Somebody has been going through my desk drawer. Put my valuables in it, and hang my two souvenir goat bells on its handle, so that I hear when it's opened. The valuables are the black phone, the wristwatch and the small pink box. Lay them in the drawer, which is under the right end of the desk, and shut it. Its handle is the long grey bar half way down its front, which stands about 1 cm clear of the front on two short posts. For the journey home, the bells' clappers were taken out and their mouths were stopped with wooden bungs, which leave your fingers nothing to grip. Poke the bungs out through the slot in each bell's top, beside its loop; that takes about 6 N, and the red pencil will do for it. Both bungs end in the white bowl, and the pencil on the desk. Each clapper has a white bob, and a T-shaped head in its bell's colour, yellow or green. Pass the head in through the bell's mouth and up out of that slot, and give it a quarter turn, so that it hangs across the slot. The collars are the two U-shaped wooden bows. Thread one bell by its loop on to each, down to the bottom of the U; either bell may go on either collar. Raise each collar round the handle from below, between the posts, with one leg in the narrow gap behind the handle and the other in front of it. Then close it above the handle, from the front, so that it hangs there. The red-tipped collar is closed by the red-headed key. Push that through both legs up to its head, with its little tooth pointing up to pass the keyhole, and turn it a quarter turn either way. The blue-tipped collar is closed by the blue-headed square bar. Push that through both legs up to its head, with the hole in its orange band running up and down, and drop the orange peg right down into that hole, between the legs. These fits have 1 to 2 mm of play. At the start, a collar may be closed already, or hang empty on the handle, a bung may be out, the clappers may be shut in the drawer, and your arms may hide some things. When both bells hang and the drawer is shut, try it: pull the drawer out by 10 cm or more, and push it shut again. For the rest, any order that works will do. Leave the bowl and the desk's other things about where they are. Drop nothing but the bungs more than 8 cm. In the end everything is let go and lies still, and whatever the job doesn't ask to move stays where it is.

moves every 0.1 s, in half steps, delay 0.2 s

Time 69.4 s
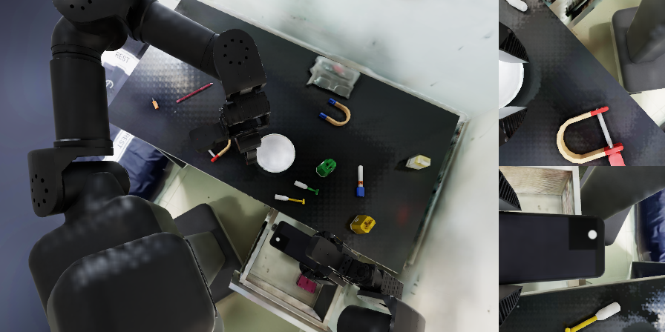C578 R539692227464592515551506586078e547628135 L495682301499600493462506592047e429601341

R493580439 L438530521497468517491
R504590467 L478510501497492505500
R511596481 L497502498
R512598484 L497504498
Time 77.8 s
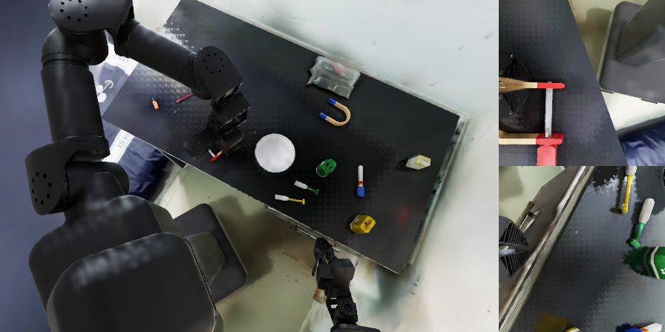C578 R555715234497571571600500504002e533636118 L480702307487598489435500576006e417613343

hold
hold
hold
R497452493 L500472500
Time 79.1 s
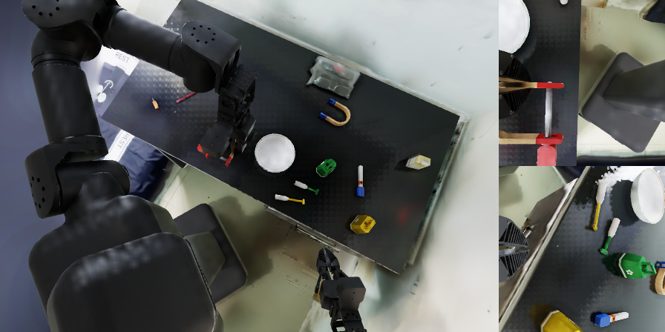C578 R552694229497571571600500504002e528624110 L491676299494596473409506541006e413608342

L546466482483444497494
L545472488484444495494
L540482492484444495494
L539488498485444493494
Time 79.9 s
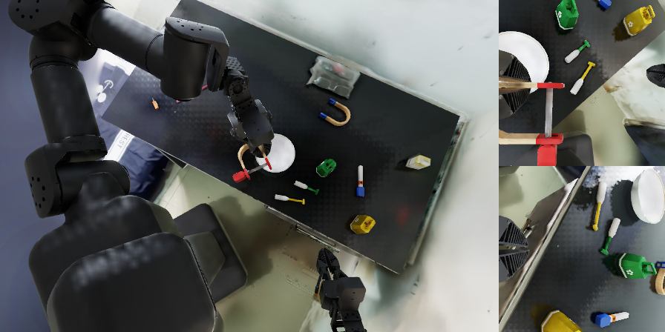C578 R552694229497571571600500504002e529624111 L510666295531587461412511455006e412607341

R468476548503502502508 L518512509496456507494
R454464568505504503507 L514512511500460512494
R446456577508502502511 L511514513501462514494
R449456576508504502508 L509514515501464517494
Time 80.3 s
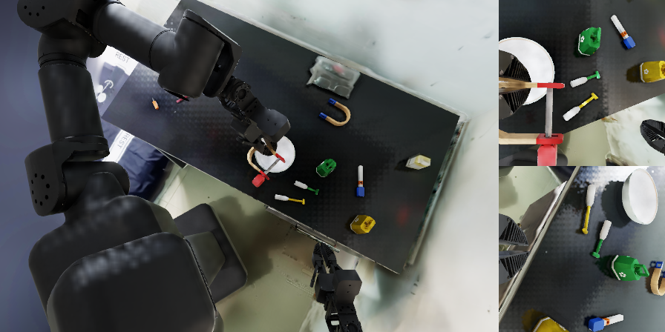C578 R548692235498570571600501501007e531627114 L515668297540587472434506425006e418606342

R449456576508504502512e538552561 L504518517502466520494
R449456576508502502509e537556570 L503522518504466524494
R446456580507504504513 L500524523505464526494
R447456583507506504509 L499528525506462529494
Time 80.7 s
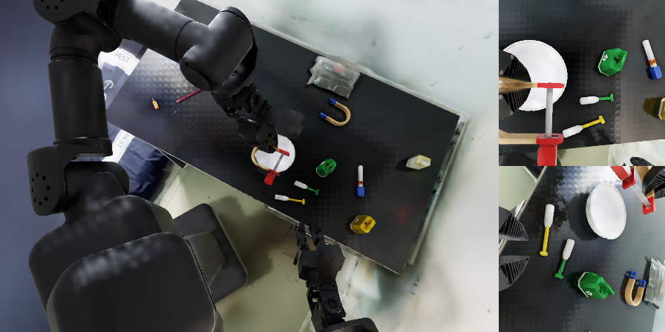C578 R538683251500567575600504497019e539635125 L516672301534593484456500410006e428601341

R444452592509506505515 L497532528507456535494
R437454595509504505511 L497534531509454536494
R457478582505502503509 L500520523506472520494
R477506564502502504505e502536577 L501506510503492507494
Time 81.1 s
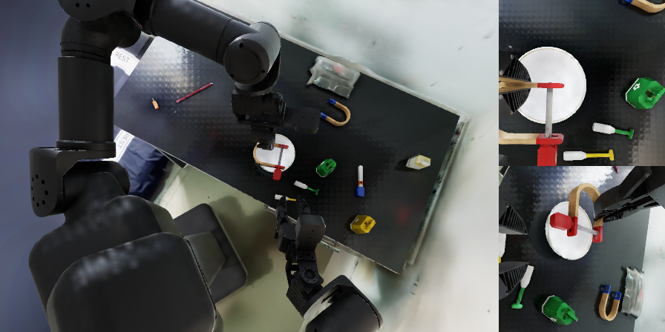C578 R526674268501563578600507493033e546644143 L515678305514599495484498401006e441594337

R494512534e497526540
R496506510 Le501508503
R503500502 Le500510504
L501500494
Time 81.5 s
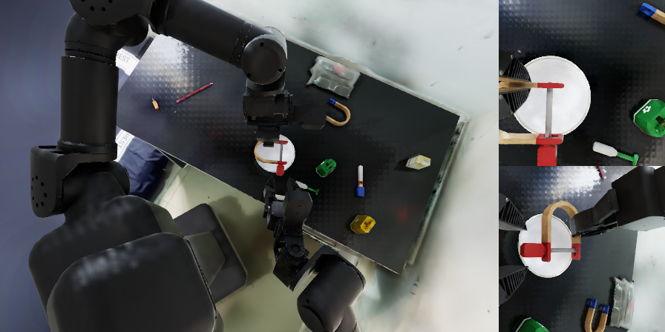C578 R521673279500561579599509492039e548649156 L515680308508600499492500400006e445592335

L502498497
L502498497
L500498496
L500498496
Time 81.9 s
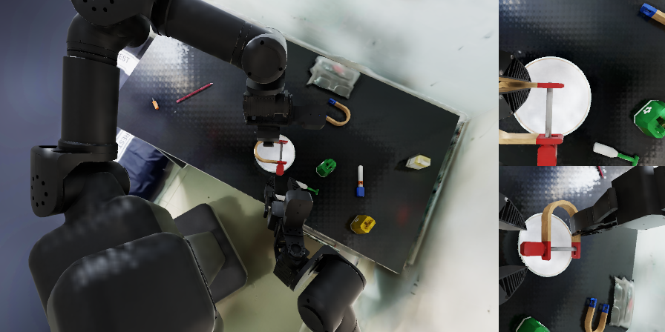C578 R521673279501561579599509492039e548649156 L515680308508600499492500400006e445593336

L500498496
L500498496
L501498494
L501498494
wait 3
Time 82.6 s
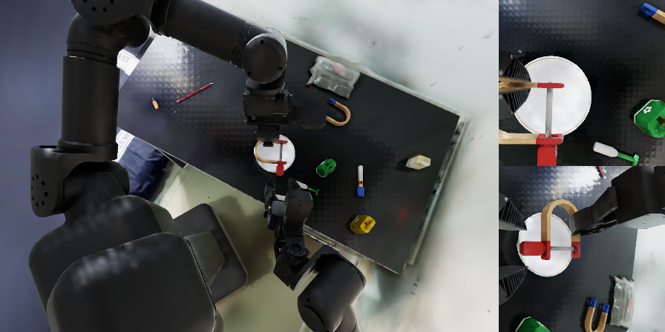C578 R521673279501561579599509492039e548649157 L515680308508600499492499400006e445593336

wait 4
R501512510
R502522520498502503500
R499518513
R500514512
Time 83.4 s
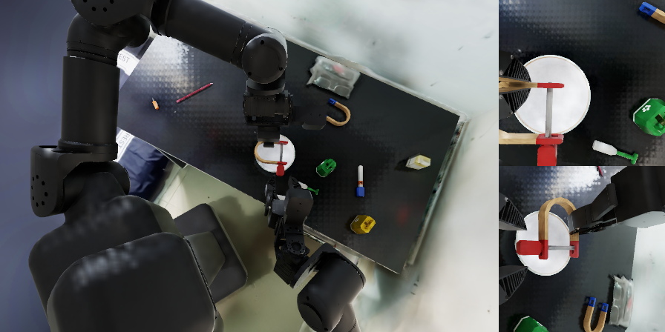C578 R522674280501561579599509492039e548650157 L515680307508600499492499400006e445593336

R501516514501500503500
R499516513
R498512511499502502492
R496510510499500502492
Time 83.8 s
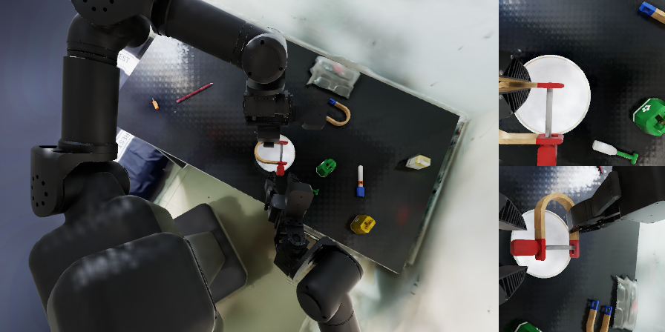C578 R522677283500562579599511491039e547652160 L515680307508600499492499400006e445593336

R496510510499500502493
R500508507
R498508508
R499508509
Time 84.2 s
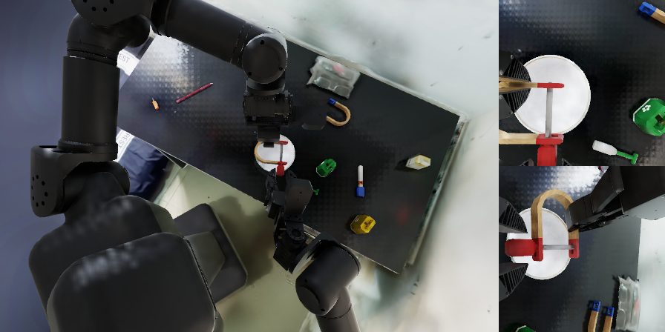C578 R522679285500562578599512490032e547653162 L515680307508600499492499400006e445593336

R500506504500498500487
R500502500500498500487
R501502498500500500490
hold
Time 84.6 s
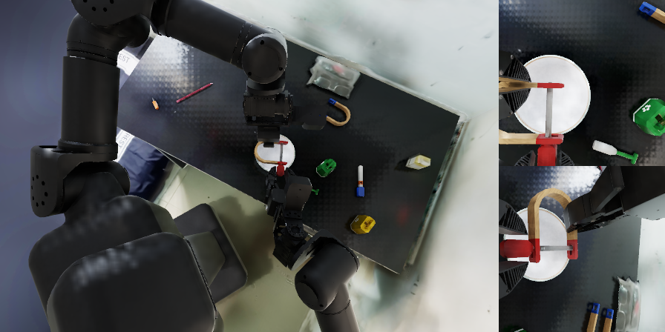C578 R522680287500562579599512491026e547653163 L515680307508600499492499400006e445593336

hold
hold
hold
R498502499500500500480
R498502499500500500480
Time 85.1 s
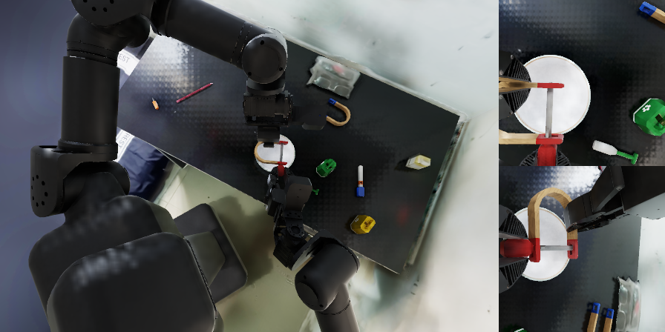C578 R522680287500562579599512490020e547653163 L515680307508600499492499400006e445593336

R498502499498500499481
hold
hold
hold
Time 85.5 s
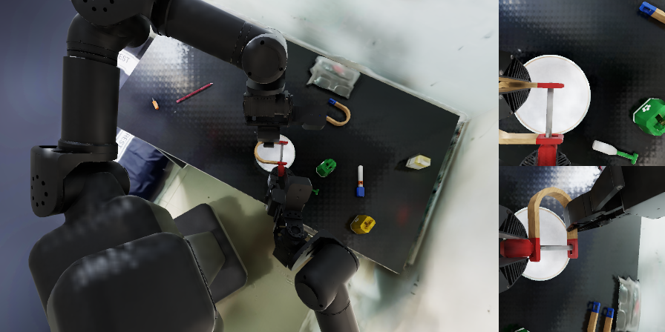C578 R522680287500562579599512490020e547653163 L515680307508600499492499400006e445593336

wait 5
R500500500502500515490
R498500499503500533490
R501500498505502538490
R503500499505502538490
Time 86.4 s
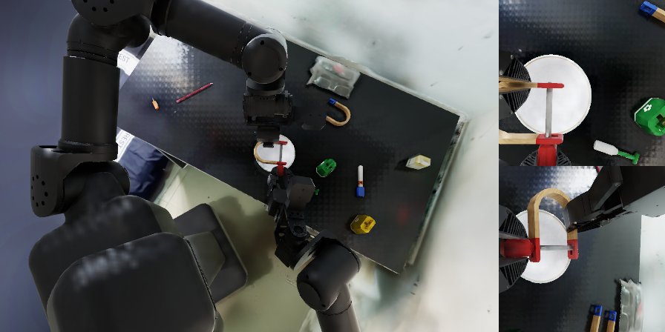C578 R521680287495561579598519491020e546654162 L514680307508600499492499400006e445593336

R502500501505502538490
R502500501505502538490
R501500498505502538490
R501500498502502539490
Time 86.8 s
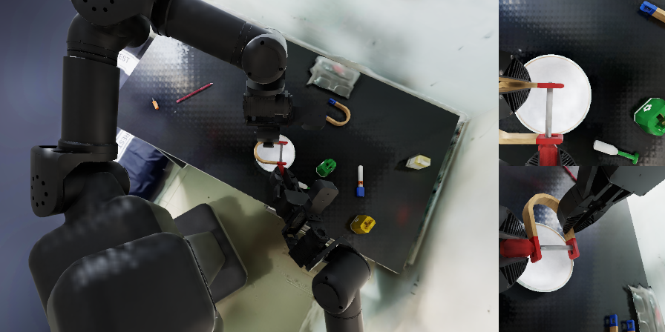C578 R521680287479555581588546491020e545656158 L514680307508600499492499400006e445593336

R503500499502502539490
R502500501505502538490e483524497
R502500501505502538490e483526497
R500500500503502537490
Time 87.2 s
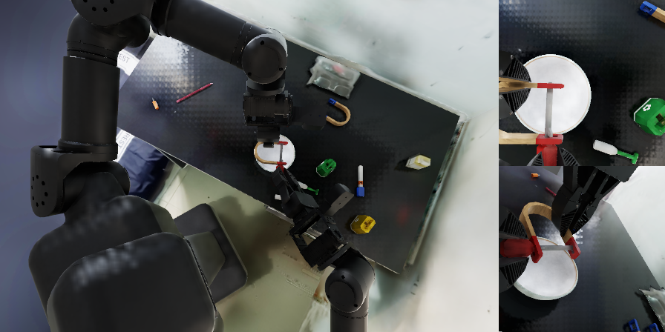C578 R521680287466545582572569492020e543658156 L515680307508600498492499400006e445593336

R500500500503502537490
R502500501505502538490
R502500501505500538490
R503500499503500537490
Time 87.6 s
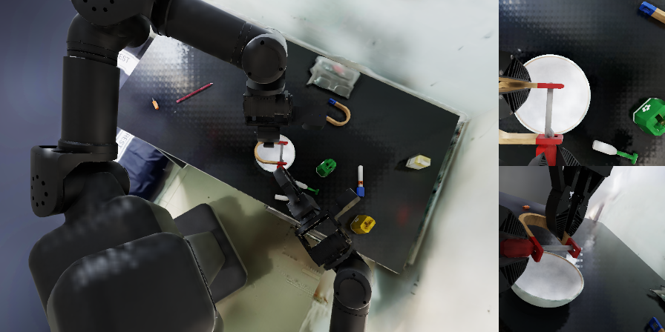C578 R521679287455532584550587494020e540662155 L515680307508600498492499400006e445593336

R502500501504502535490
R502502501504502535490
R502502501503502537490
R502502501503502537490
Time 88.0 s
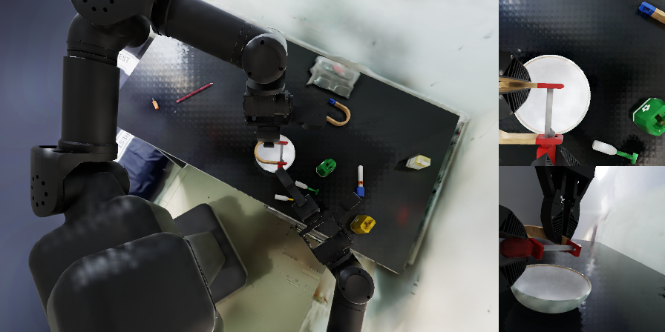C578 R521679286449516585524597497020e538665156 L515679307508600498492499400006e445593336

R502502501503502537490
R502502501503502537490e477526514
R502502501503502523490e484520511
R502504501500502507490
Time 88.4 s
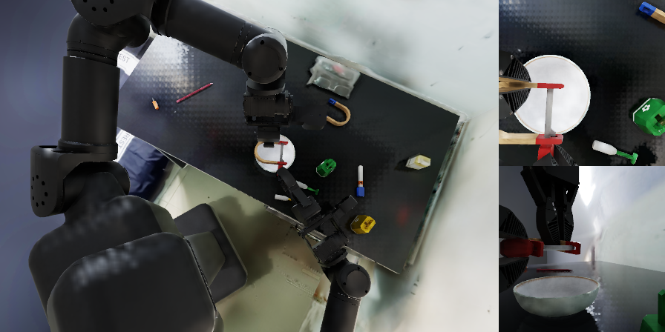C578 R521678286448499585497600499019e535668158 L515679307508600499492499400006e445593336

hold
hold
hold
hold
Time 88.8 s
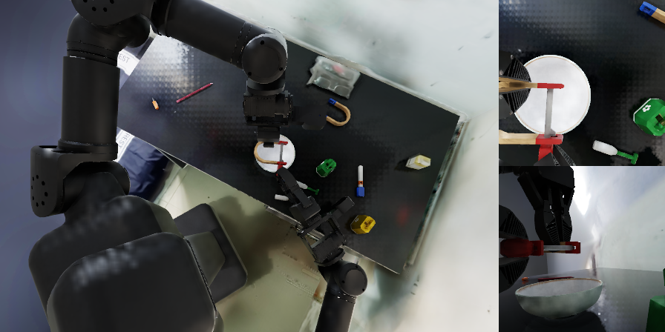C578 R521679287448495585490599500019e533671159 L515680307508600499492499400006e445593336

R502502497
R502502492
R502502489
R502502489
R503502488
R500500488
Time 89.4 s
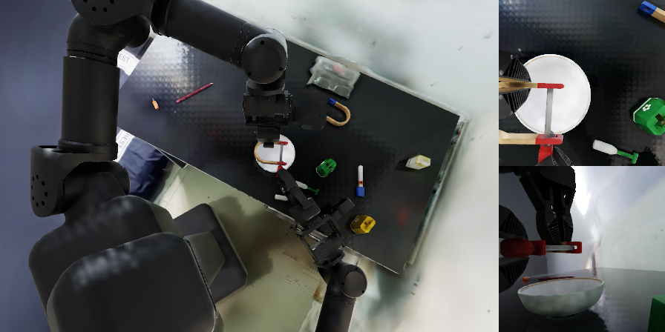C578 R521679285448495585490599500019e533671158 L515680307508600498492499400006e445593336

R500500488
R500500488
R500498488
R500498488
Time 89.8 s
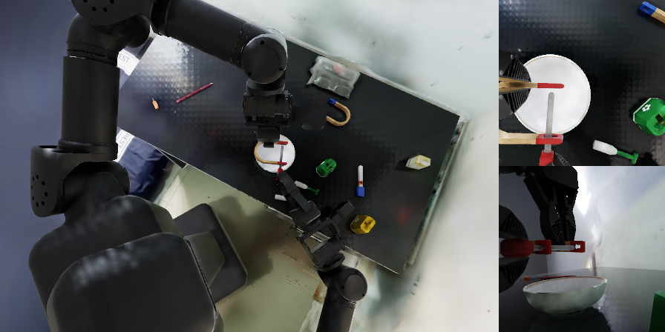C578 R521679283448495586490599499019e533670156 L515680307508600498492499400006e445593336

R500500493
hold
hold
hold
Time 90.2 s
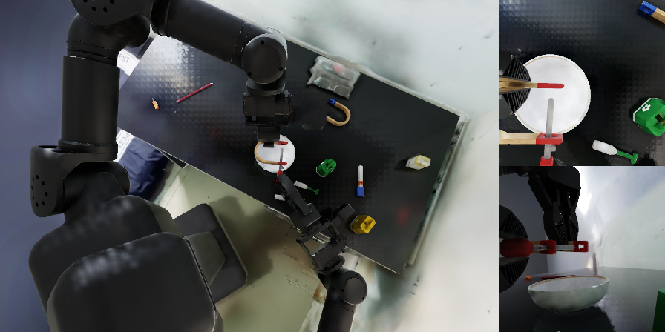C578 R521679282448495586490599499019e533670153 L515680307508600498492499400006e445593336

R499498478
R499498460
R499498452
R498498454
R498498450
R496498446
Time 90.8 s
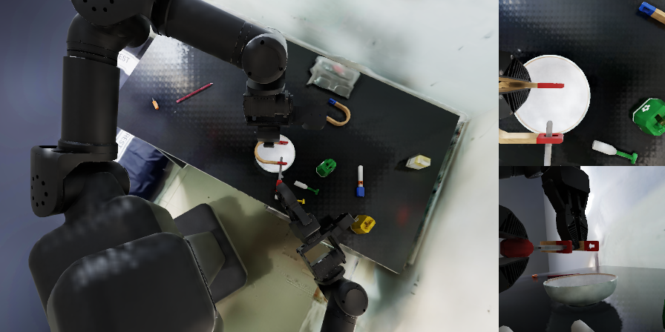C578 R520679274448495585490600499019e532669147 L515680307508600498492499400006e445593336

R516500435497504482490
R534498425493508465490
R550484453494510449490 L463502522500500496494
R544480482492508441490 L427502542500498493494
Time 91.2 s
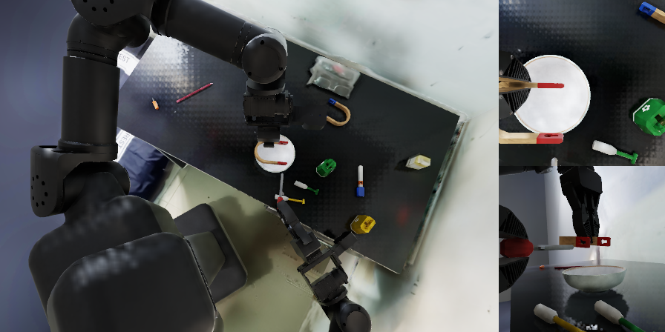C578 R522681261450503587499600496019e530664136 L515680307508600498492499400006e443593336

R547468503494506438490 L404516549498498492494
R549466511494506438490e513480498 L399530550499498490494
R555460522494508438490e515488507 L406548543498498492494
R557456526495508439490 L416560538499498494494
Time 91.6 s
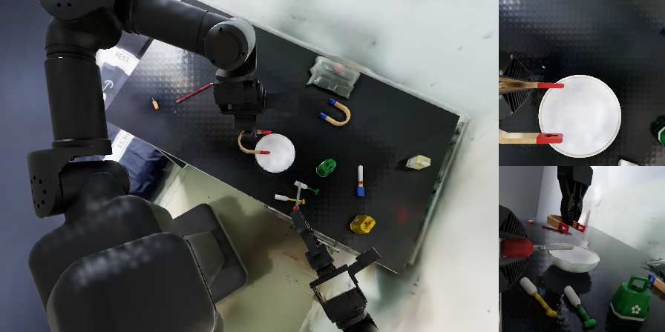C578 R533679257463529588541590487019e532654127 L500682317514599500493500400006e426600341

R560452528495510439490 L445562520
R562452529495512439490 L472560504497500498494
R561458526495514439490 L488546497
R563464524493514439490 L493536493
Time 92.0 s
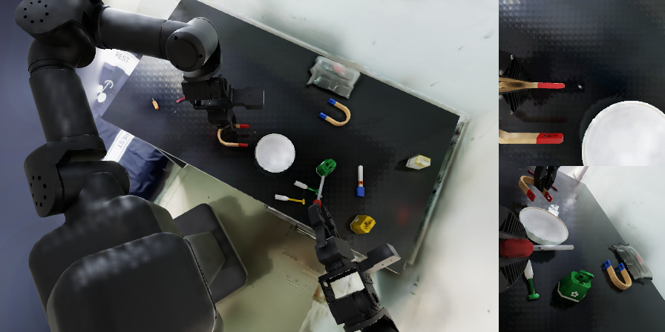C578 R546673261488547587575562477019e536651130 L486693325518598500495501400006e407613341

R555502517485512444490 L499526494
R550534510479510447490 L497520493
R524580496471504463490 L499512494500500500506
R505606489469498478490e496532530 L498506496
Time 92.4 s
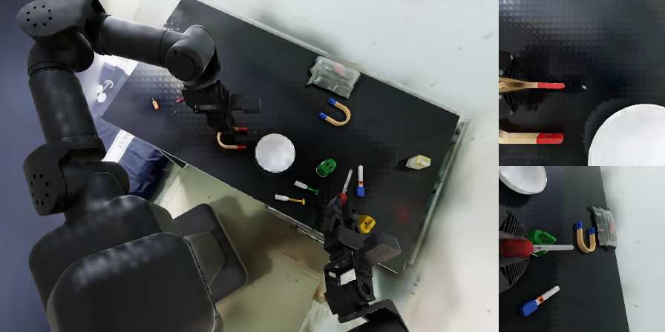C578 R562672265521554581591520463019e539651135 L485700325519598499495500400006e405615341

R497600489477498491490e489536519 L498502496499500502514
R494582494489498498490 L498502496499500502506
R495558497 L499502497499500502515
R493542500 L499502497500500500510
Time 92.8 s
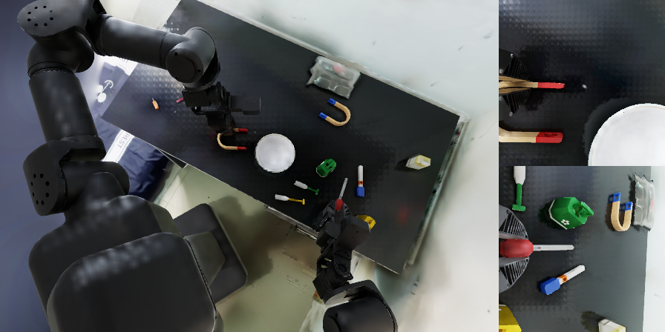C578 R564691262531564571592499461019e539656140 L485700325519598499495500400011e405616341

R497526501 L498502496500500500508
R497522501 L498502496
R499510502 L498502496
L498502496
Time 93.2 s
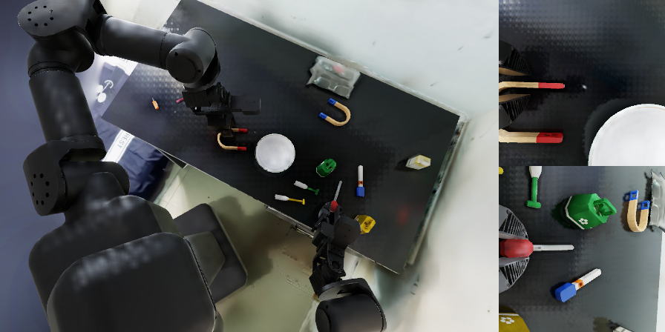C578 R564699262531565570592498461019e537658139 L485700325519598500495501400022e405616341

R500498504 L498502496
R501498503 L498502496
R498498503 L499502497
R498496503500500500514
R500496504
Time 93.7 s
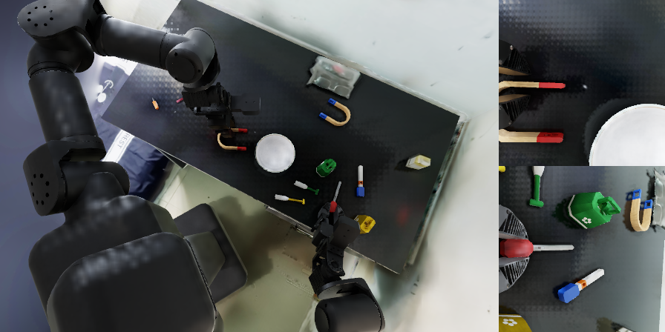C578 R564700262530565570592498461019e536659139 L485701325519598500495501400023e405616341

R497496505502500501496
R498498503502500501492
R499498502502500501492
R499496502
